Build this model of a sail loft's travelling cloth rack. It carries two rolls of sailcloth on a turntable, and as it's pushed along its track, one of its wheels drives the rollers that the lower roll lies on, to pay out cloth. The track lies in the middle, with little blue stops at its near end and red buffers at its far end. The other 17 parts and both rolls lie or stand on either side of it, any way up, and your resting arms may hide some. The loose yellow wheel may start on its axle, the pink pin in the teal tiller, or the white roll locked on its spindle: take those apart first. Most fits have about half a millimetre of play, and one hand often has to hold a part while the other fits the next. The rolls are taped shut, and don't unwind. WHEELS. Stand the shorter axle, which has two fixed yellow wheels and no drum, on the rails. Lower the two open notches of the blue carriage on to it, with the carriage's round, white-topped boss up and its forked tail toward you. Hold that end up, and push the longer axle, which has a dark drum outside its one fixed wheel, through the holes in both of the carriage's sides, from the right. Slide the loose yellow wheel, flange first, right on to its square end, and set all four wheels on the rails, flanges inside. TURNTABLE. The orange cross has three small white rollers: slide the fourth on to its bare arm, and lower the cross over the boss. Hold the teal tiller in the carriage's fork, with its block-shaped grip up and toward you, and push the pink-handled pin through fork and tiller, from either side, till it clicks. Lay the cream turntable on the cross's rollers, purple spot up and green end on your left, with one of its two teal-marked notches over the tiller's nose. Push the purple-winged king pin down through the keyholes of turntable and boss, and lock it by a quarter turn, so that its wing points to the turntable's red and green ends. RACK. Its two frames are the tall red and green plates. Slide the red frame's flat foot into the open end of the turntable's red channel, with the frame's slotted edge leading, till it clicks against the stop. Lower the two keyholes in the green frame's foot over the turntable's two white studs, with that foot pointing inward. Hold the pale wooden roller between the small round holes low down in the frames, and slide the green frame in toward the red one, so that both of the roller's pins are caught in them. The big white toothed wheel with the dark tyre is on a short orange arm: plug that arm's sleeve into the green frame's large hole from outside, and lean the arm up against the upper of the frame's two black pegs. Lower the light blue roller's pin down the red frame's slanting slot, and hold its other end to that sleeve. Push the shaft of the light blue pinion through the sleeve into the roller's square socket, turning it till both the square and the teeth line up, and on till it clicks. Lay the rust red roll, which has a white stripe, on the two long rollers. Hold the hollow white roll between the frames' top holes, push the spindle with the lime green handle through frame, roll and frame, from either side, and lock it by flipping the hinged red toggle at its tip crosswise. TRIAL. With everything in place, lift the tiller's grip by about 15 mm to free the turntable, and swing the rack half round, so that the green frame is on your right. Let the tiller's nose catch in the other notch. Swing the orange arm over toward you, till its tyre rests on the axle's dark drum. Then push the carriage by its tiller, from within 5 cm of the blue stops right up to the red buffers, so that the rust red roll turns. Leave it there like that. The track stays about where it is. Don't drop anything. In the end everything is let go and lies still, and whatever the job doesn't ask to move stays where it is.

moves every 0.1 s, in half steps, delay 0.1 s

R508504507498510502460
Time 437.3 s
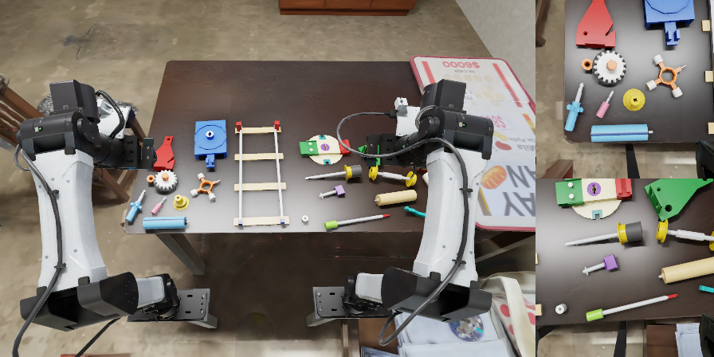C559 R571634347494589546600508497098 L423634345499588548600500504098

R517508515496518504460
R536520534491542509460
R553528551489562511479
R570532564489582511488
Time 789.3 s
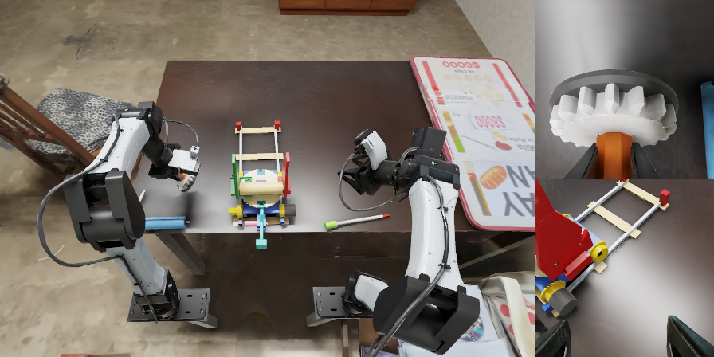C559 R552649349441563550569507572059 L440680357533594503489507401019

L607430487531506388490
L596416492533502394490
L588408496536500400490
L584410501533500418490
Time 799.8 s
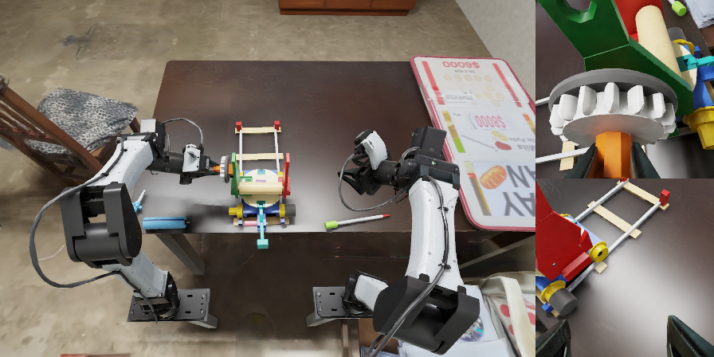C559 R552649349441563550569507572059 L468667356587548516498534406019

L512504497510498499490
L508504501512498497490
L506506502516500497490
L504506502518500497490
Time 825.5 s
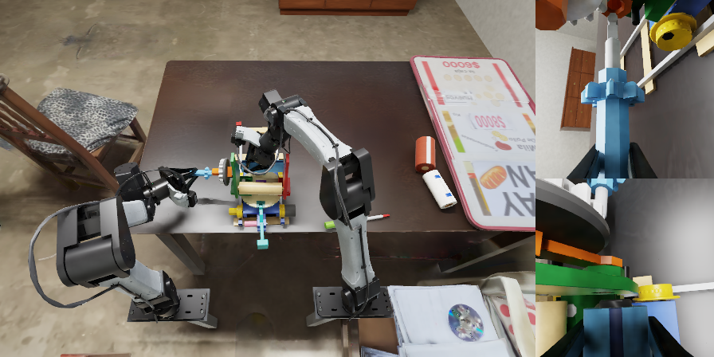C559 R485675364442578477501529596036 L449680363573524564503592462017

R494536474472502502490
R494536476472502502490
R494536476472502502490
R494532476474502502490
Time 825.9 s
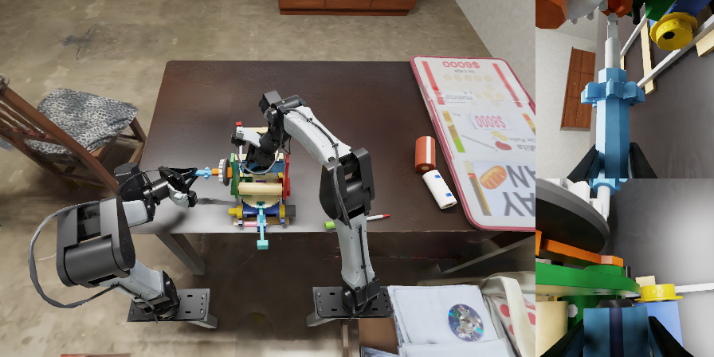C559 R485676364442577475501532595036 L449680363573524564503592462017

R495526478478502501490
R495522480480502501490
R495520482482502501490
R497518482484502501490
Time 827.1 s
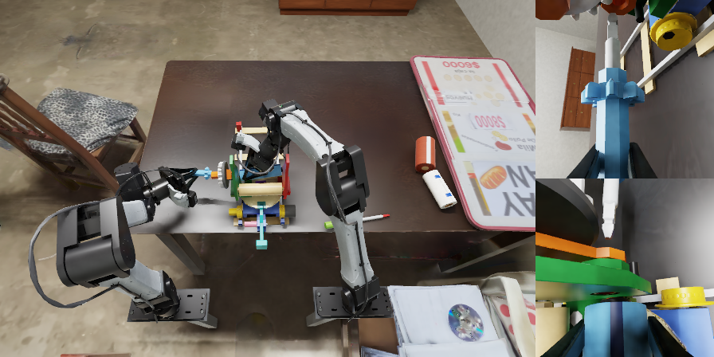C559 R484680360440572466500543590036 L449680363573524563503592462017

R504494504506500496490
R504494504506500496490
R504494504506500496490
R504494504506500496490
R504494504506500496490
R504494504506500496490
R502494504506500498490
R502494504506500498490
R504494504
R504496504
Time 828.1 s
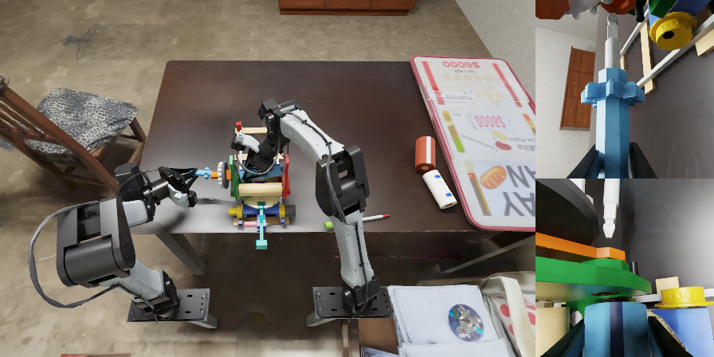C559 R483680360441573466500542591036 L449680363573524564503592462017

R504496504
R504496504
R502496504
R502496504
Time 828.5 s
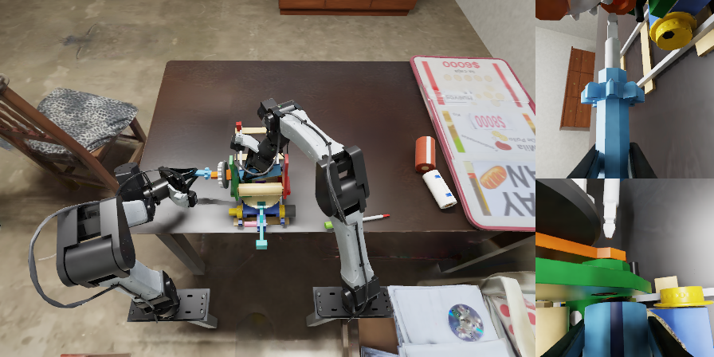C559 R483680360441574467501541591036 L449680363573524564503592462017

R500496504498502506490
R498496504497502510490
R498494504497502512490
R496490502497502514490
R494488504497502518490
R494486504497504520490
R494484504497504522490
R492482506499504522490
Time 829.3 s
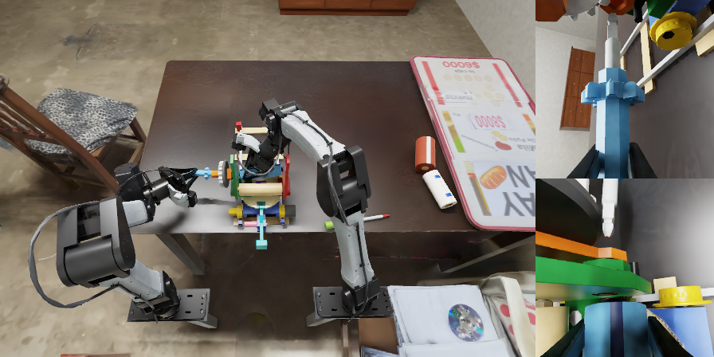C559 R484680360439572468501541591036 L449680363573524564503592462017

R492478506497502522490
R490476507497502522490
R490474507498504524490
R491472509500504526490
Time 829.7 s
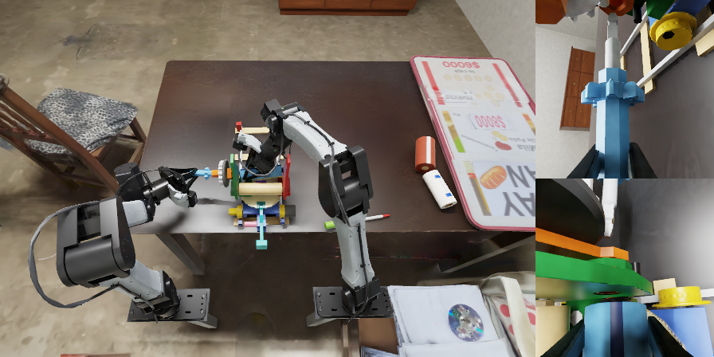C559 R484680360437571468501542591036 L449680363573524564503592462017

R491470511500504528490
R489468513502502528490
R489470513502502526490
R489470513504502524490
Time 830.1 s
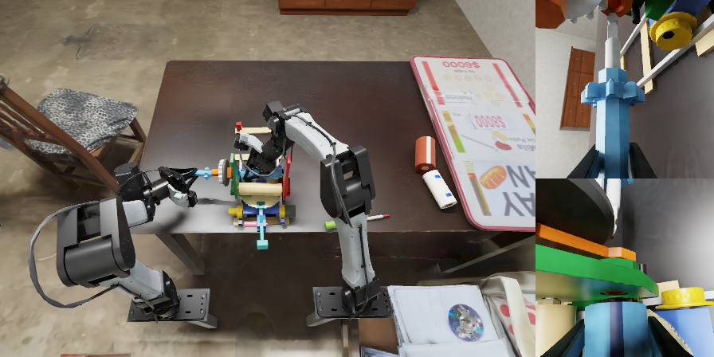C559 R484680360434568468500543590036 L449680363573524564503592462017

R489470515504502524490
R489470515503502522490
R489470515503502522490
R489472513505500520490
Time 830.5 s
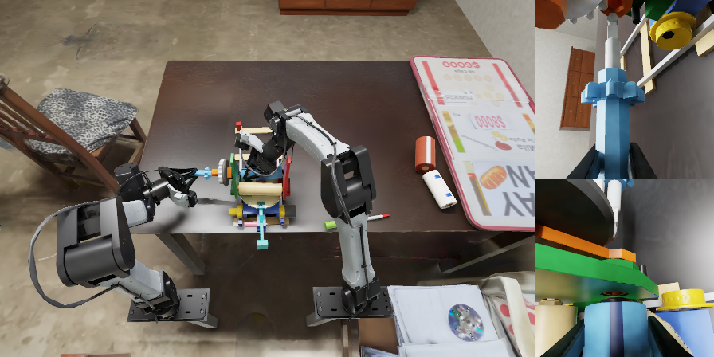C559 R484679361432566468500544590036 L449680363573524564503592462017

R489476509505500516490
R490482505505498512490
R492488501503498508490
R492496497
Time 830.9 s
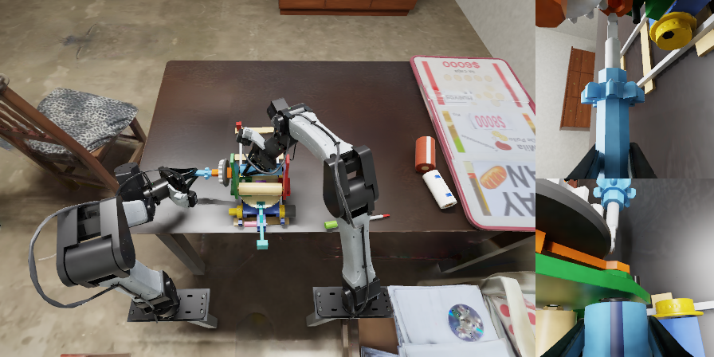C559 R483676362428562470498542591036 L449680363573524564503592462017

R496500496
R498502496
R498500496
hold
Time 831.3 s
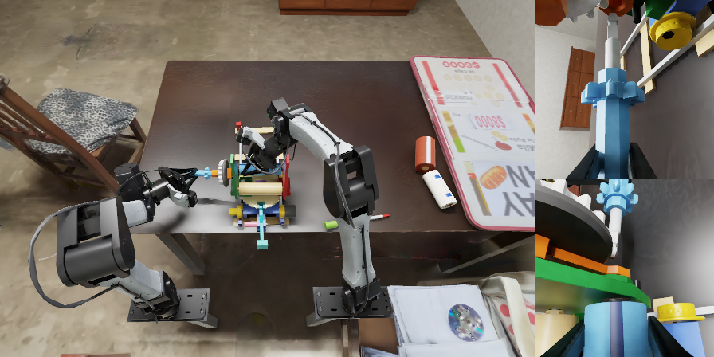C559 R483676362427562470498542591036 L449680363573524564503592462017

hold
R502504500500502498490
R504506502
R506508502
R504508502500504498490
R502510498
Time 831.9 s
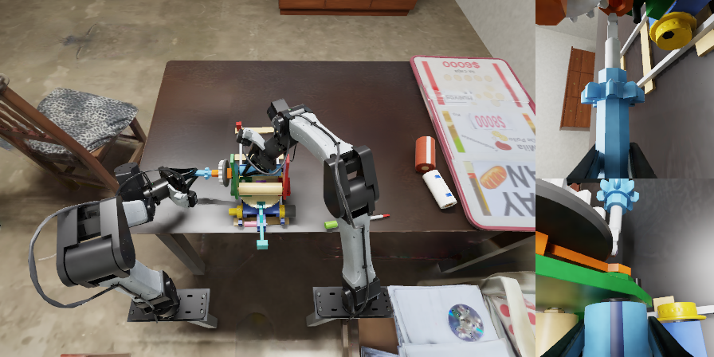C559 R483677362427562470498542591036 L449680363573524564503592462017

R500510496
R498508496
R496510498
R498508498
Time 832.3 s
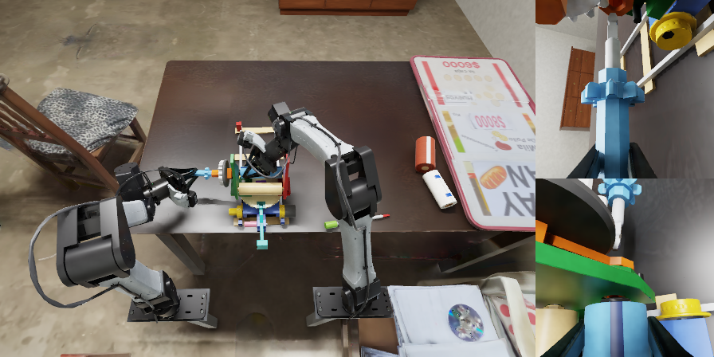C559 R484678361427561471498541591036 L449680363573524564503592462017

R498510498
R498512496
R498512496
R498510496
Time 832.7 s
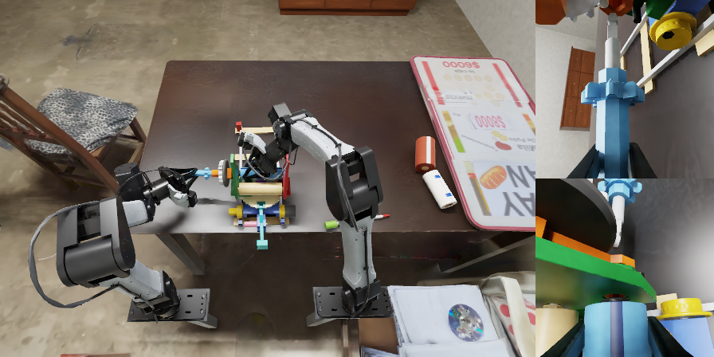C559 R484679360427561471498541591036 L449680363573524564503592462017

R498508498
R498504500
R498504500
R500504500
R498504500
R500504500
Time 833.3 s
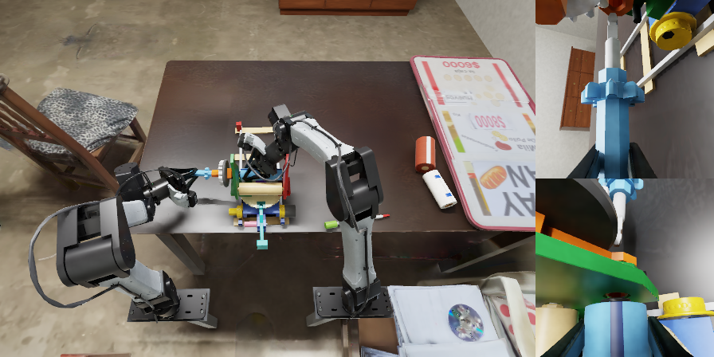C559 R484679360427561471499542591036 L449680363573524564503592462017

R500504500
R500504500
R500504500
R500504502
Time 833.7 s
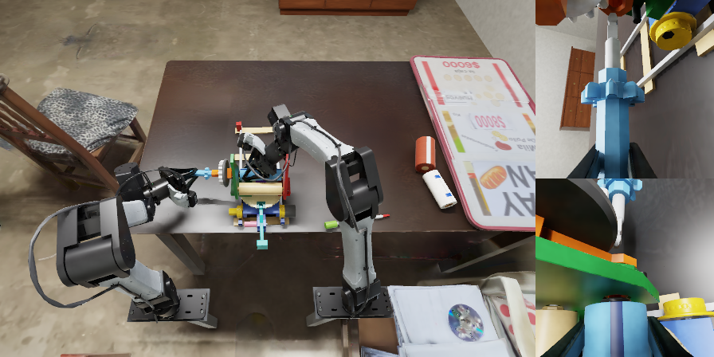C559 R483679360426561471499542591036 L449680363573524564503592462017

R502504502
R502504502
hold
hold
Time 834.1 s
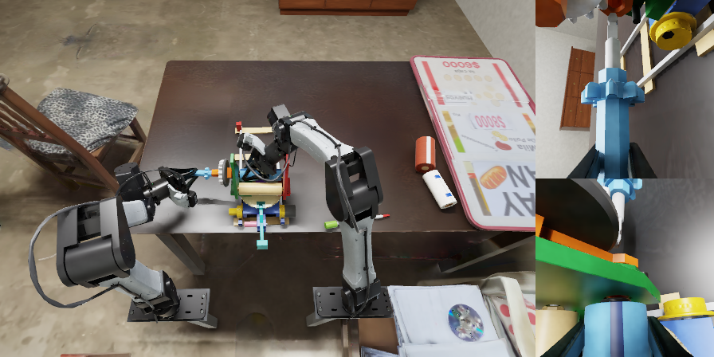C559 R483679360427562471500542591036 L449680363573524564503592462017

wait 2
R500498502 L502500500496498500490
R502496504498502504490 L504500500492496503490
R502496504 L506502498490494503490
R502496504 L506498498490492505490
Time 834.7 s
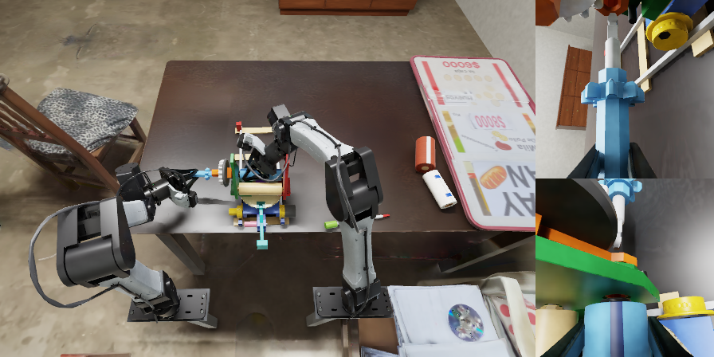C559 R483679360427562471500542591036 L450682362573527563503591458017

L504492500494494504490
L504490500496496502490
L506492500
L506490502
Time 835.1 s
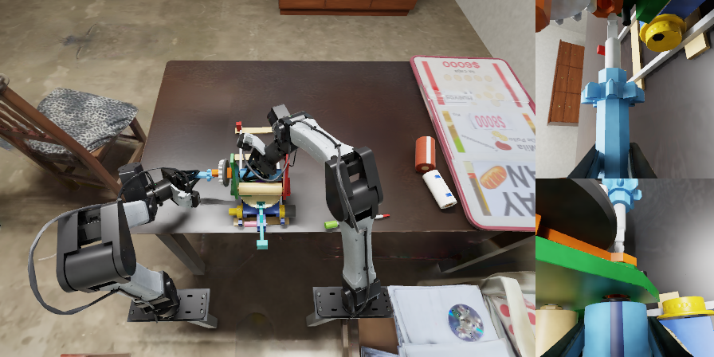C559 R483680360427562471500542591036 L451682362571530564502589455017

L504488502
L502486502
L502486502
L502486502
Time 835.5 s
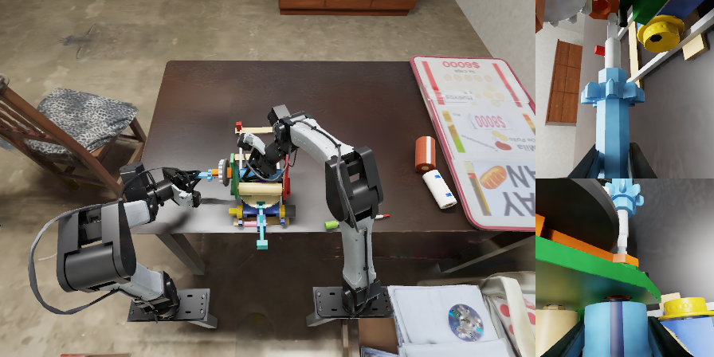C559 R483679360426561471500543590036 L451682362571531563502589455017

L502486502
L500488500
L500492500
hold
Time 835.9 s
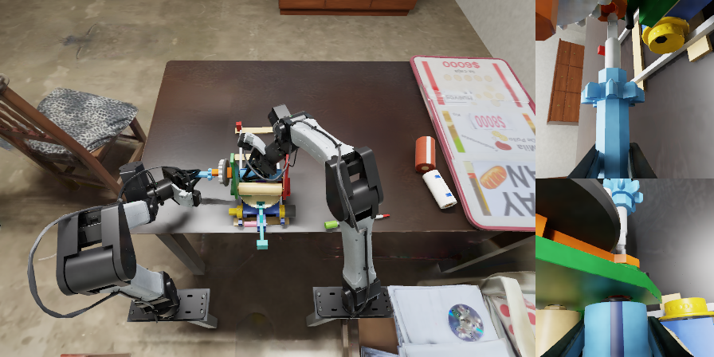C559 R483679360426561471500543590036 L451680362571530564502590456017

hold
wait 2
R498502498 L502500502
R496502496 L506498502500502498490
R496502498502502498490 L508498501
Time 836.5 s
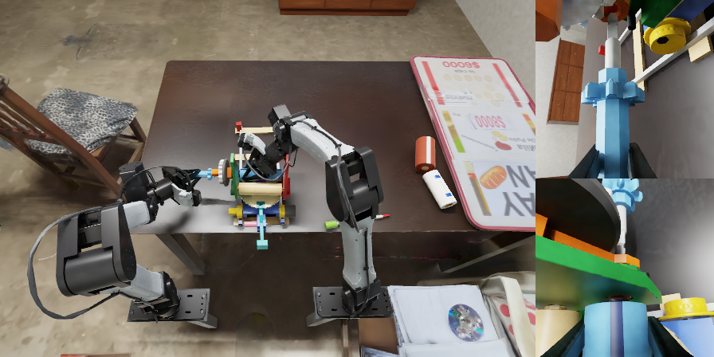C559 R483679360426561471500543590036 L452680362571530564503589455017

R496502500 L508498501
R496502500 L510498503
R496504500 L510498503
R498504498 L510496503
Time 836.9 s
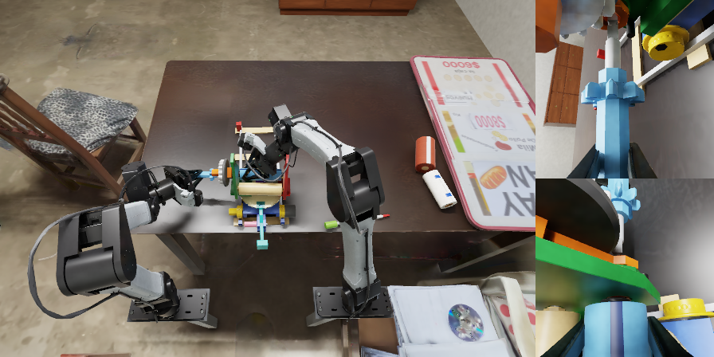C559 R483679360425560472500542591036 L453681362571530563503589454017

L512496503
L512494503
L516496501
L516496501
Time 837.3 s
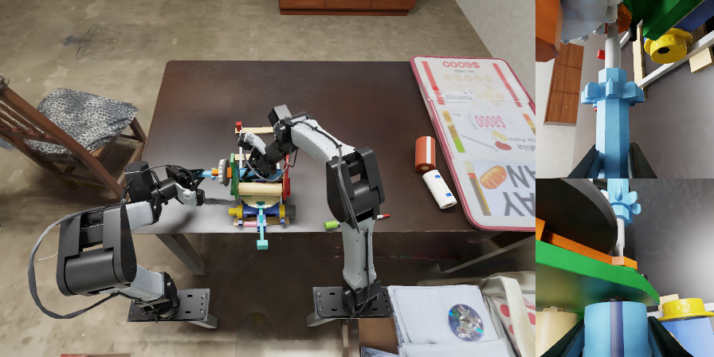C559 R483679360425560472501542591036 L455680362571530563503589454017

L514496501
L508498501
L504498502
hold
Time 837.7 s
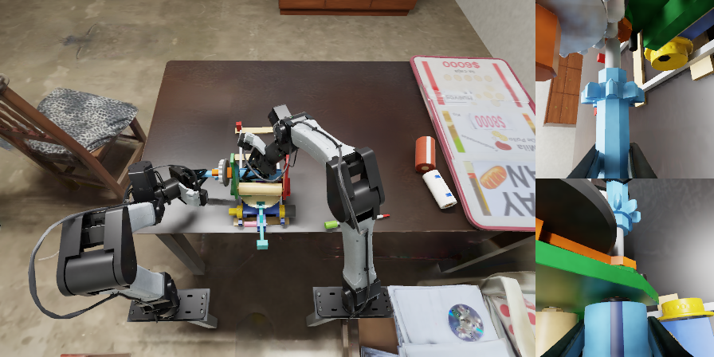C559 R483679360426561473501542591036 L456680362571530563503589454017

hold
hold
hold
hold
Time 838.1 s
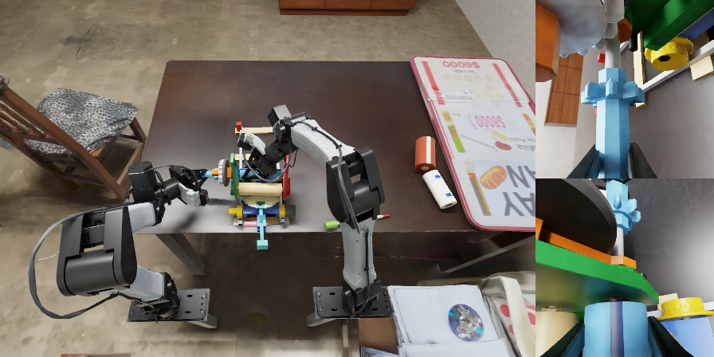C559 R483679360426561473501542591036 L457680362571530563503589454017

hold
L504498502
L508498499504498502490
L510498499
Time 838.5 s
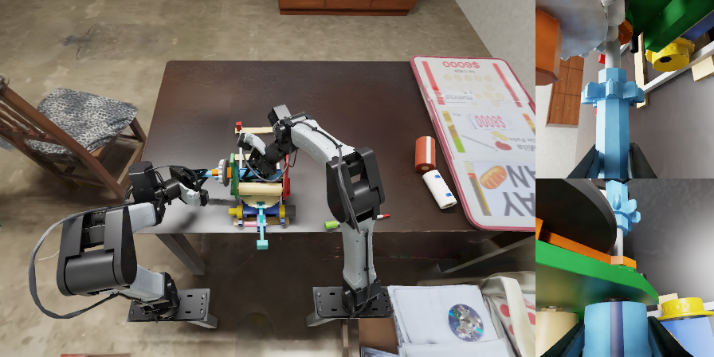C559 R483679360426561473501542591036 L457680362571529563503590456017

L510498499
L508498499504498500490
L508498499506498500490
L508498499498500500490
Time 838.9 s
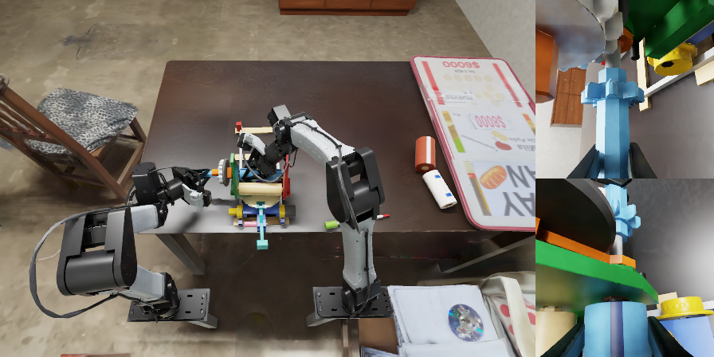C559 R483679360426562473502542591036 L459680362571528565503591458017

L510498501490500501490
L510498501494500500490
L510498501500500500490
L512500501498500500490
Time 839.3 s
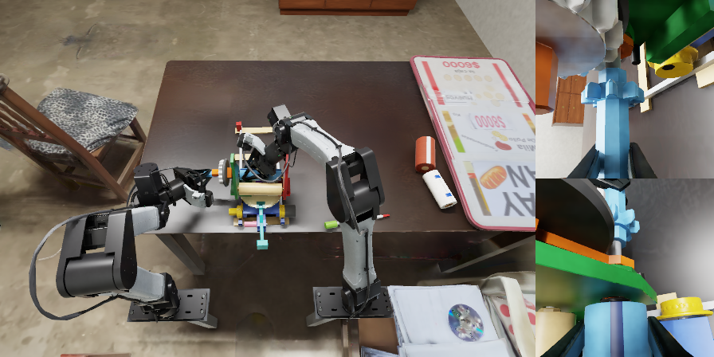C559 R483679360426562473502541591036 L460680362570529565502591458017

L512500501
L510500501
L506500500
L504500500
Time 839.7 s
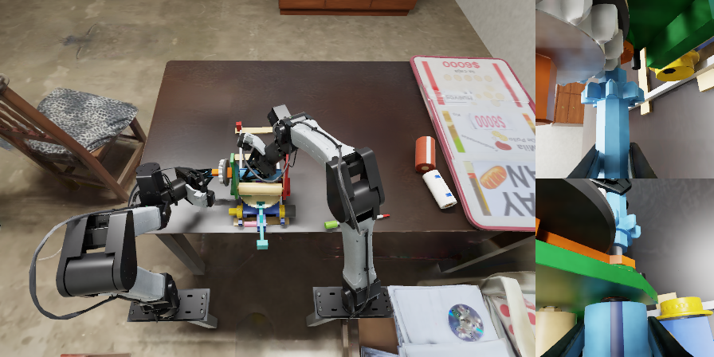C559 R483679360426562473502541591036 L461680362570529565502591458017

L504500500
hold
hold
hold
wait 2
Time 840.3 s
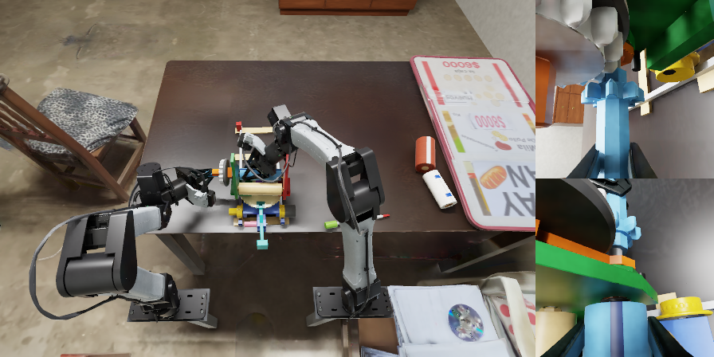C559 R483679360426562473502541591036 L461680362570529565502591458017

hold
hold
hold
L502500500490500499490
L506500498482500499490
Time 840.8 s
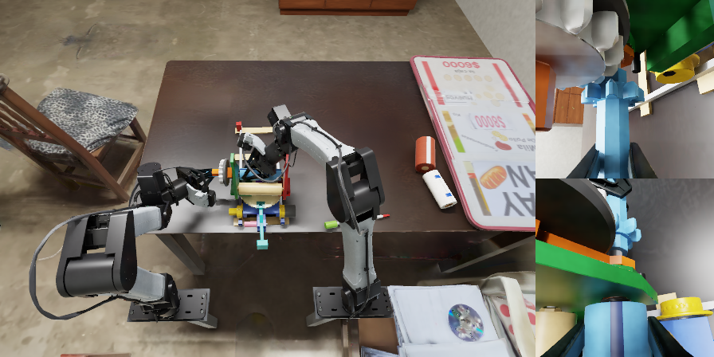C559 R483679360426562473501541591036 L461680362570529565502590457017

L508500499496500500490
L508500501514500499490
L508500501510502499490
L508500501502502498490
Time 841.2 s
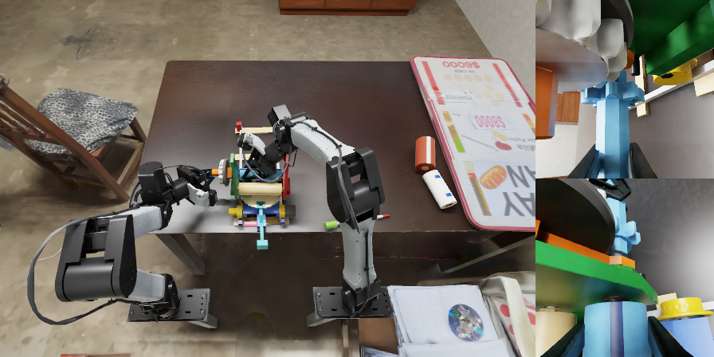C559 R483679360426562473501541591036 L462680362569530566502590456017

L508500501
L506500502
L506500502
L504500502
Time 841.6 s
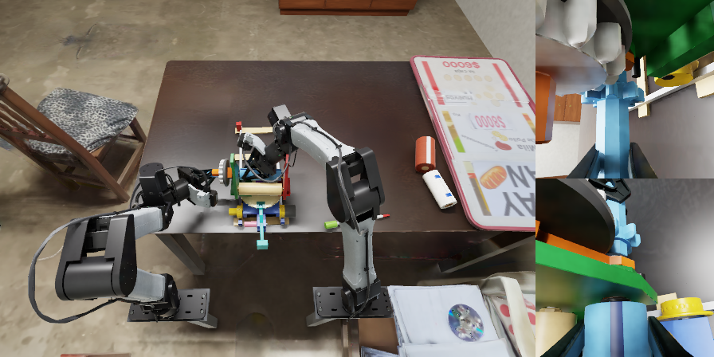C559 R483679360426562473501541591036 L462680362569530565503590456017

L504500502
L504500504
L504500504
L504500502
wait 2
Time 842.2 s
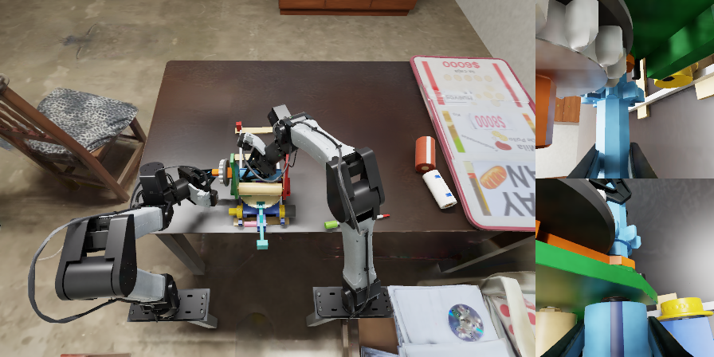C559 R483679360426562473501541591036 L463680362570531565502589455017

hold
hold
hold
hold
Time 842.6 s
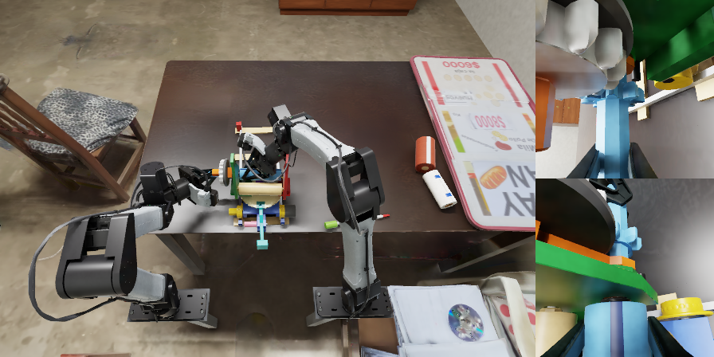C559 R483679360426562473501541591036 L463680362570530564502589455017

hold
L502498502498500500490
L504498502
L506498502504500500490
L506498502514500501490
L506498502508500501490
L508498499500500500490
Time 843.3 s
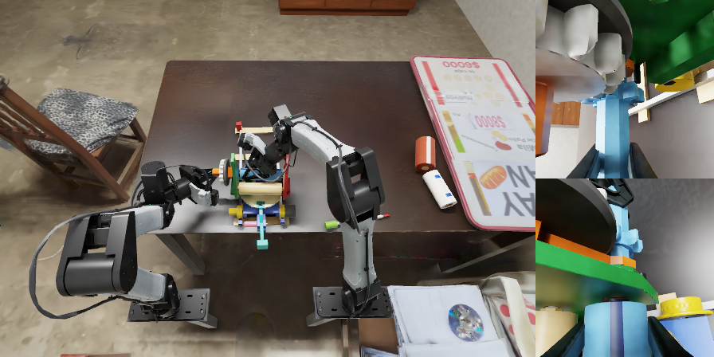C559 R483679361426562473502542591036 L464680363571529564502590457017

L508498497
L508498497500498500490
L508498497
L508498497
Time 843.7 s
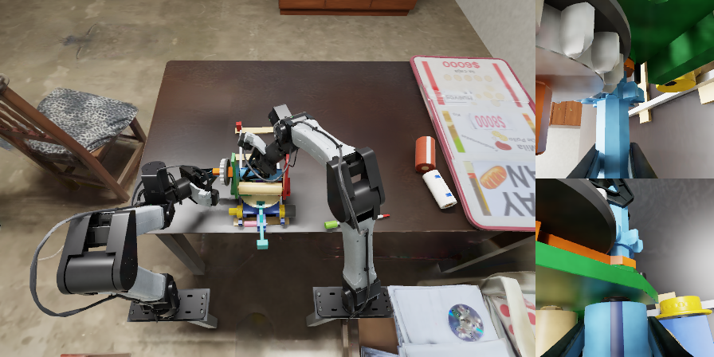C559 R483679361426562473502542591036 L464680363571529564503590456017

L508498497
L508498497
L508498497
L508498497
L508498497
L508498497
L508498497
L508498497
L508498497
L508498497
L508498497
R494498498 L508498497
R492496497500498502490 L506498498
R488494497 L506498498
R486492495500496504490 L506498498
R486492495 L506498498
R486492497 L506498498
R492494499500498502490 L504498498
R496496500 L500500500
R498496502500500502490
R500498502 L498500500
R500500502498500500490
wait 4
R500498502498500500514 L498500500500498500526
R500498502500500500511 L498500500500498500526
R500500502500500500510 L498500500500498500521
R511506509 L496500502
R515506515502506496500 L494500502
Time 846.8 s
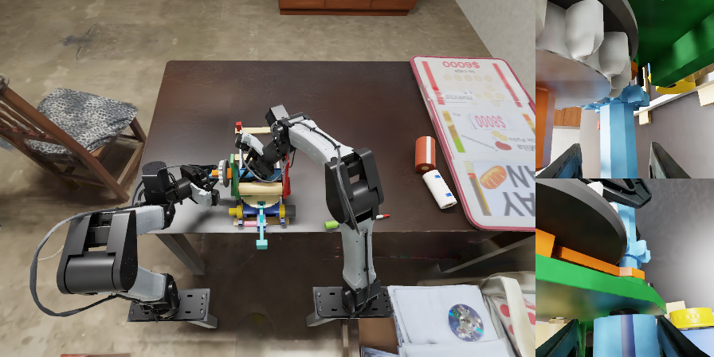C559 R481678359425560471499542591047 L464680362571529564502590456042

R513506513502504496500 L496500502
R513506511 L496500502
R511506509 L496500502
R508508507 L496500500
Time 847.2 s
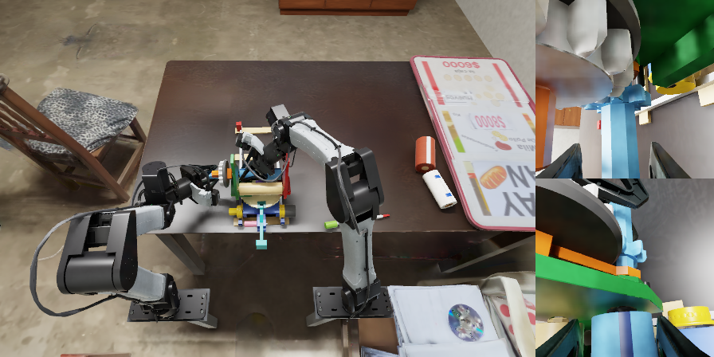C559 R482678360425560472500542591047 L464680362571529564503590456042

R504508504 L496502500
R514500507 L486498493
R523492511 L475494484
R525478516502502496500 L468490470
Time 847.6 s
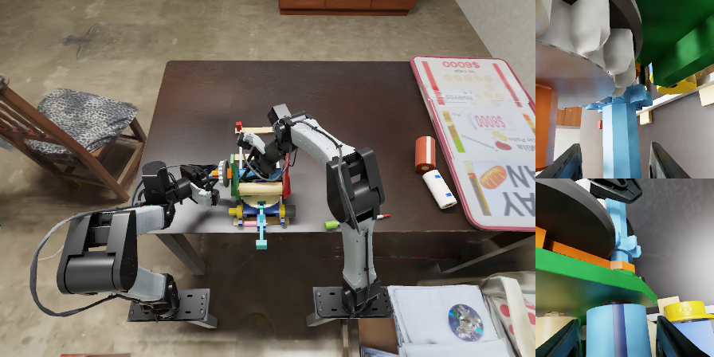C559 R484677361425561473501542591047 L463679363570529565503590456042

R523470519 L463484458
R513464517502502496500 L469478454488500495500
R505464516500502496500 L475478454475498490500
R503464514498504494500 L479470455456488477500
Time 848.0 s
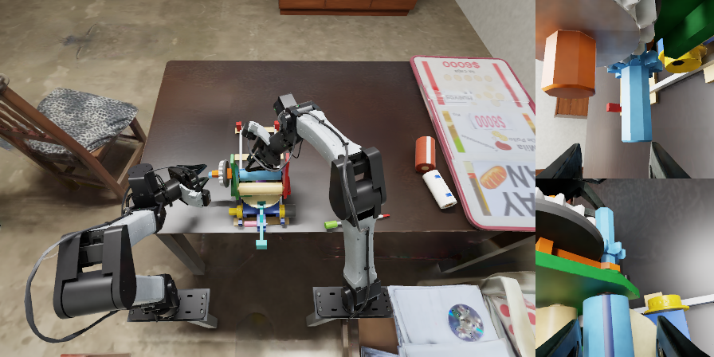C559 R486670365425562476503539592047 L456675359567529569506590456042

R503462514495506492500 L479460459440478468500
R505460514494508492500 L478444465427468459500
R507458514492510493500 L472440464417462455500
R511458513491512491500 L467450460409454452500
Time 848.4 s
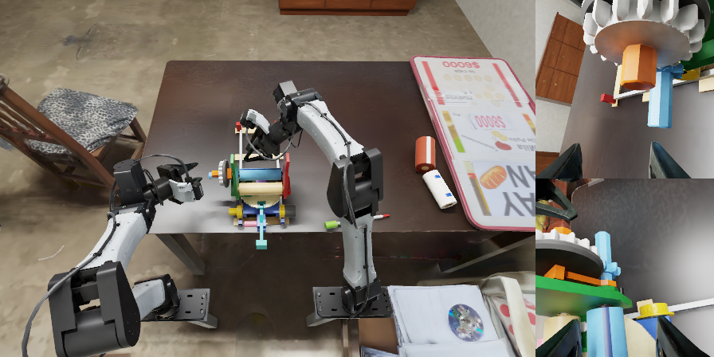C559 R485662369425563480505536593047 L453663356564534569525576439042

R515458515491514489500 L465458454403452450500
R529474522489520487500 L469464448401450450500
R544492531489522487500 L470462446403450450500
R563518542489528485500 L476470445411456456500
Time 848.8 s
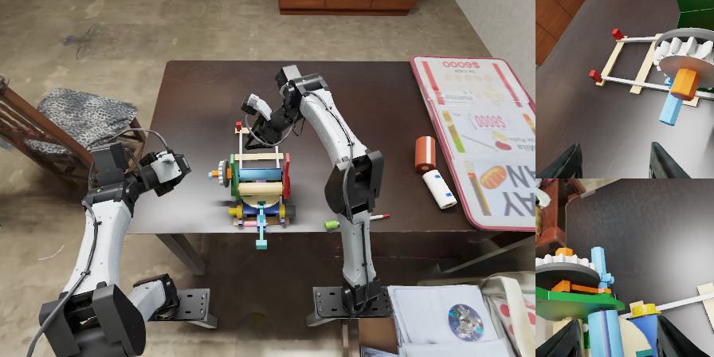C559 R488654374426565485513536592047 L447652354557547568554541426042

R574532553491530483500 L481480447417462459500
R590538564493536480500 L489496453434472468500
R601542574493540480500 L495502456448478475500
R617542581495544478500 L502506464465488484500
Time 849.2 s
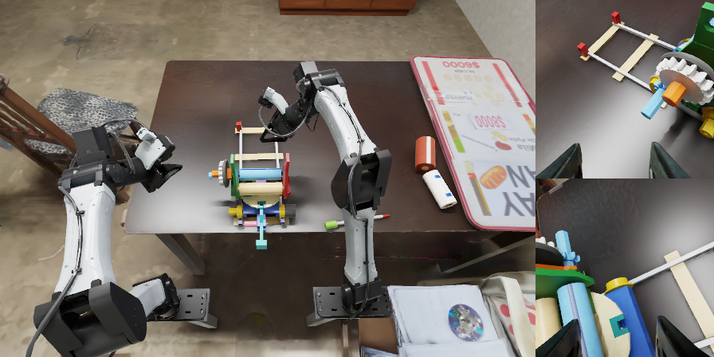C559 R502659383429571495531538587047 L444647351555557561569510429042

R628542584499546478500 L500504472475492490500
R637540581499548478500 L499500482484496493500
R641538577501548478500 L499498484488498497500
R645538573500550476500 L499496488492498497500
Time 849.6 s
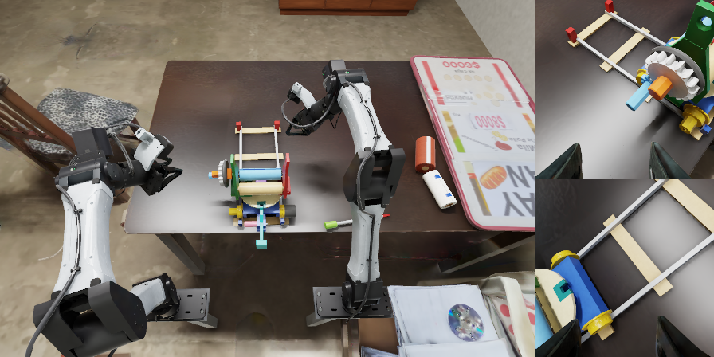C559 R525665394438578508555537575047 L444649349555560558571502430042

R647536571502550476500 L499494488494498498500
R650532564502550476500 L499496490
R654530560505550478500 L501496492
R660530552505550478500 L502498494
